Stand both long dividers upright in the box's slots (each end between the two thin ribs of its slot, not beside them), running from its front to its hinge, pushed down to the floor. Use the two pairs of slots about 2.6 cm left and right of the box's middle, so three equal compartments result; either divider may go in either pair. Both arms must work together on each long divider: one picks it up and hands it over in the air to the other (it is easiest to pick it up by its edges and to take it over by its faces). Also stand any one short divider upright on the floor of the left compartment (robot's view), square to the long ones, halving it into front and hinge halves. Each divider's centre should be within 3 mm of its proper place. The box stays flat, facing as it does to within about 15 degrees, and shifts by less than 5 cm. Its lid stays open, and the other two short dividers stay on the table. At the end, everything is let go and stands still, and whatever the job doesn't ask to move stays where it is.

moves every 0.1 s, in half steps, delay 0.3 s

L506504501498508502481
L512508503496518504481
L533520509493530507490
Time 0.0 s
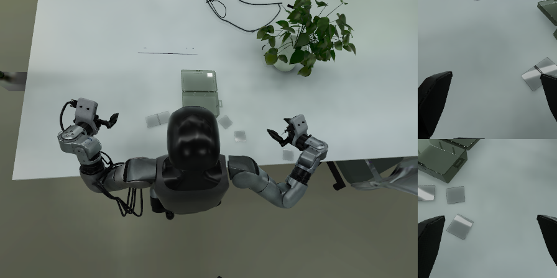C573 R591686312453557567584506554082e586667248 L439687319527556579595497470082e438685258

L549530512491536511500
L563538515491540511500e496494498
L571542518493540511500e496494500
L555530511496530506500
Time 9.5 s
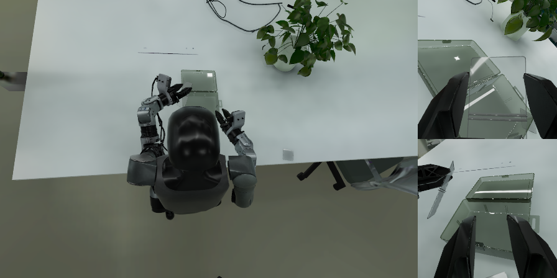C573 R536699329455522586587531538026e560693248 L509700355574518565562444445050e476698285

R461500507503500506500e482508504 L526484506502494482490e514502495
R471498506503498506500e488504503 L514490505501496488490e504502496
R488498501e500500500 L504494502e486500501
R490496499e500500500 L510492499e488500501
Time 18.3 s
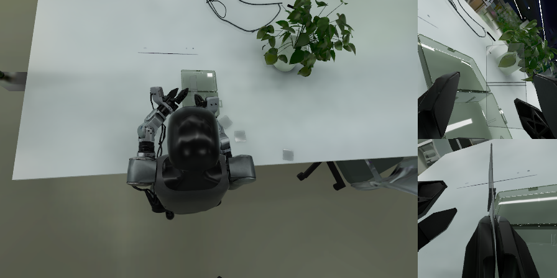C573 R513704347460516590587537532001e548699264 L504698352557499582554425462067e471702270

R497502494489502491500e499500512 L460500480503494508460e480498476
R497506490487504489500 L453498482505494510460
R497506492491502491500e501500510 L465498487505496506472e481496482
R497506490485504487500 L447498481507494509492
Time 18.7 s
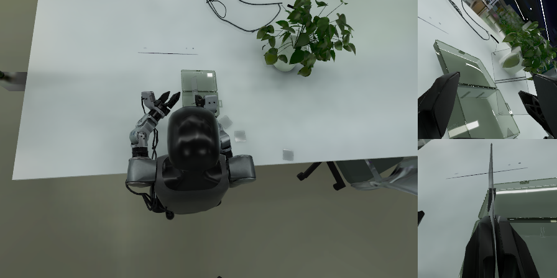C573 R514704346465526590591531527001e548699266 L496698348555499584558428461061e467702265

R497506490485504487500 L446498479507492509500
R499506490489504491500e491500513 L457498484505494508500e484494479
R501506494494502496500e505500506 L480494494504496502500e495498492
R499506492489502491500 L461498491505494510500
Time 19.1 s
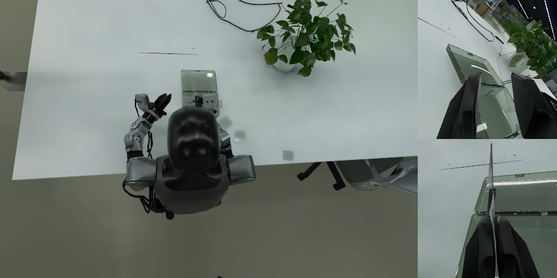C573 R514705345469534589594526522001e548699269 L489699345553500585562433461027e464702261

R497502494491502493500e495498516 L461500491505494510500e487494485
R499506488485502489500 L445504485507492515500
R503506492491504491500e493498511 L461500491505492510500e489494485
R501504494494502496500e499498508 L471502491501494508500e491496489
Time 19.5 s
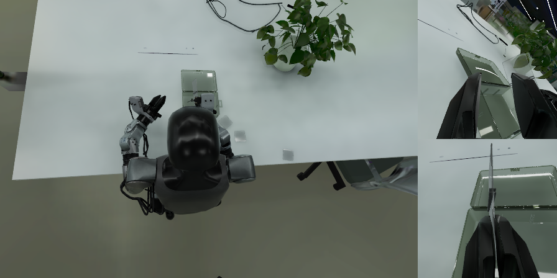C573 R514705344473540588596522519001e547698271 L484699343551500586566436461027e462701259

R501506494493502493500 L467502491503494508500
R496504496492500495500e495498512 L469502491503494508500e491496489
R497508492489502491500 L459504490505492512500
R503508494491502493500e493498509 L468506493503494510500e493496489
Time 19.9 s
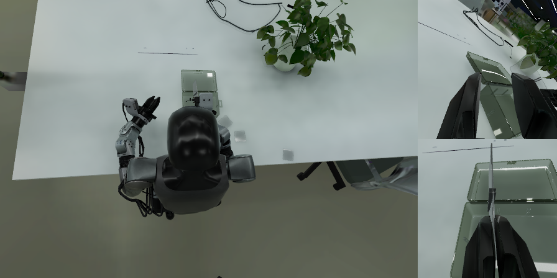C573 R515706343478545586597518516001e546698273 L479700342549500587570440461027e460700256

R501510492489502491500 L460506493503492512500
R501508494493502493500e497498510 L470506493501494508500e493496491
R498508496494502496500e503498506 L476506494499494506500e495496492
R499508494492500495500 L474504494501494508500
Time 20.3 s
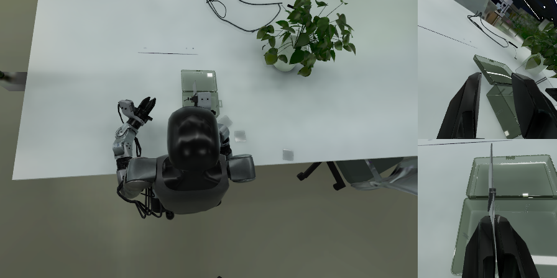C573 R514706342480550584598515514001e544698275 L475700341547499588573445461027e459699255

R494504496e497498508 L476504494501494508500e495496494
R497506494492500495500 L472504494501494510500
R498506496494502496500e499498506 L476504496499496506500e495496494
R498506496494502496500 L474506494501494508500
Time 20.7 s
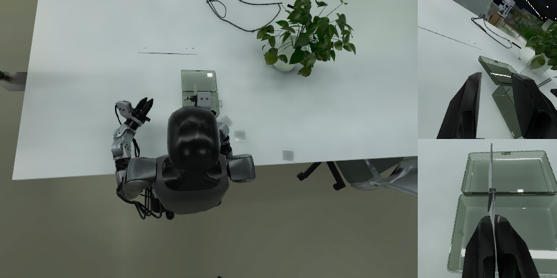C573 R515707342484553583599512512001e544698277 L473700340545500589576447462027e458699254

R496506496 L476504494501494506500
R496508496492500495500 L480504496499496506500
R496508496494500496500e499498508 L486504497e494498497
R499512494492500495500 L488504497
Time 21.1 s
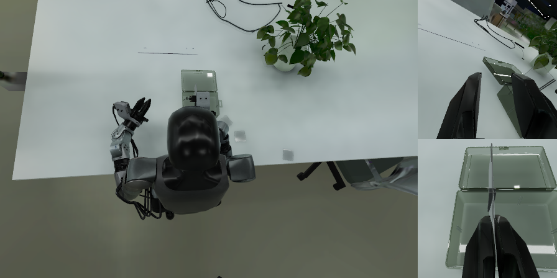C573 R515707341486556582599509510001e543697278 L471701340544500590578450462027e458699253

R499514494493502493500 L488502497
R495514492491502493500 L488502497
R497516492491502491500 L492502497
R499516492491500493500e499498508 L496502498
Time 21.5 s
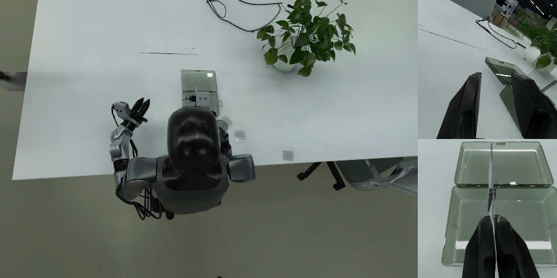C573 R516708341489559580599507508001e543697279 L470701340543500590579451462027e458699253

R498510496494500496500e505498508
R494504497
R492502497
R496500498
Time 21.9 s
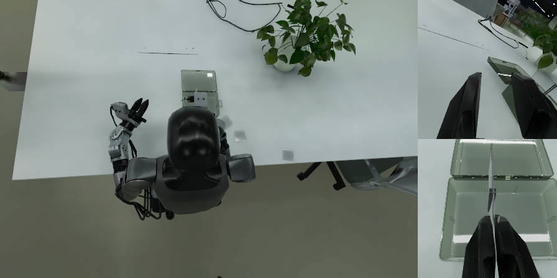C573 R516711340494563578600502506001e541697279 L469701339542501591579451463027e457698253

R496500498
hold
hold
R496506500
